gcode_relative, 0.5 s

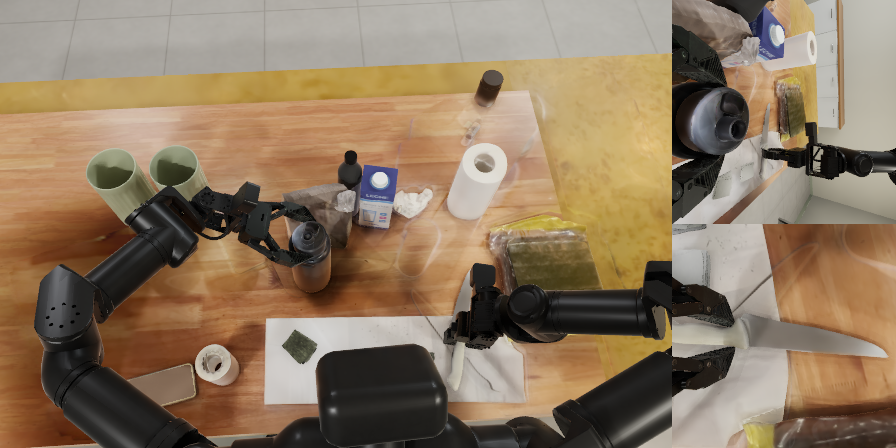R 255 -258 17, -1 0 -100, -22 -98 0, 28. L 451 67 212, -15 -88 -44, -99 17 0, 74. Camera 8 52 1235, 43 -3 -90, -6 -100 0

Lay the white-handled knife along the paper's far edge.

T1 G91 G1 X0.3 Y0.0 Z30.8 A0.0 B0.0 C0.0 S0.0
T2 G91 G1 X-1.3 Y0.2 Z13.5 A0.0 B0.0 C0.0 S55.7
